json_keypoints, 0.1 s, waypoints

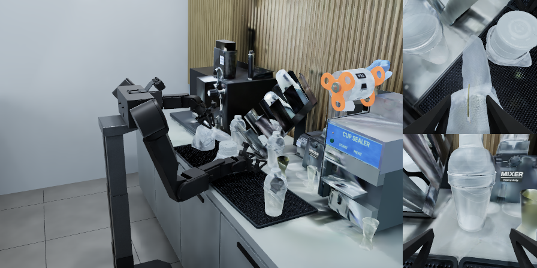R 706 -32 59, 99 15 -3, 15 -99 0, 99. L 596 322 134, 43 -47 -77, -73 -68 1, 45. Base. Camera -196 -1588 840, 33 88 -34, 93 -36 0
{"right": {"points": [587.6, -50.5, 62.8, 697.1, 26.6, 59.0, 715.3, -91.1, 59.3]}, "left": {"points": [543.7, 378.8, 226.4, 571.9, 300.2, 134.4, 619.3, 344.5, 133.9]}, "base": [0.0, 0.0, 0.000]}

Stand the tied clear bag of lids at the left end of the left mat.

{"right": {"points": [614.3, -55.9, 64.0, 723.6, 21.5, 61.4, 742.0, -96.1, 59.7]}, "left": {"points": [539.6, 383.2, 245.0, 564.8, 304.7, 152.0, 612.0, 349.4, 149.8]}, "base": [0.0, 0.0, -0.001]}
